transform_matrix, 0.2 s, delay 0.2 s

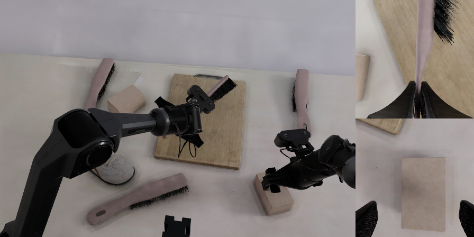R 260 -228 98, 25 29 -93, 37 -91 -18, 83. L 418 49 82, 57 18 -80, -45 -74 -49, 5. Camera -222 -38 885, 63 8 -77, 13 -99 0
right matrix: 0.894 0.375 0.247 0.260 0.302 -0.909 0.286 -0.228 0.331 -0.181 -0.926 0.098; gripper: 0.083
left matrix: 0.685 -0.452 0.571 0.418 -0.643 -0.743 0.184 0.049 0.342 -0.493 -0.800 0.082; gripper: 0.005

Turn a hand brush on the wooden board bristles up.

right matrix: 0.894 0.374 0.247 0.260 0.301 -0.909 0.287 -0.228 0.332 -0.183 -0.926 0.098
left matrix: 0.682 -0.447 0.579 0.422 -0.634 -0.756 0.162 0.047 0.365 -0.477 -0.799 0.093; gripper: 0.000
